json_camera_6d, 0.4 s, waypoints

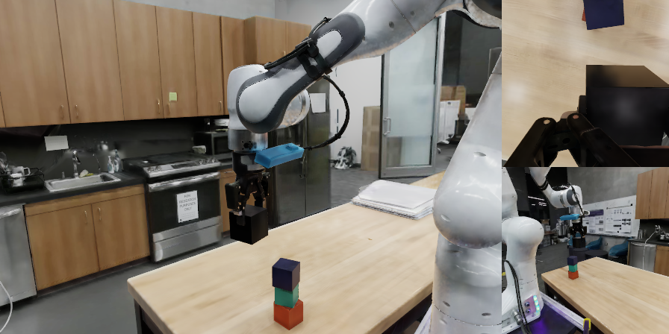R -1 120 800, 3 98 21, -61 19 -77, 67. Camera 521, -3 -98 -20
{"arm": {"position": [-0.001, 0.120, 0.800], "rotation": [0.795, 0.102, -0.597, -0.605, 0.188, -0.774], "gripper": 0.067}}

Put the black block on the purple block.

{"arm": {"position": [0.083, 0.149, 0.760], "rotation": [0.805, 0.093, -0.585, -0.592, 0.175, -0.787], "gripper": 0.027}}
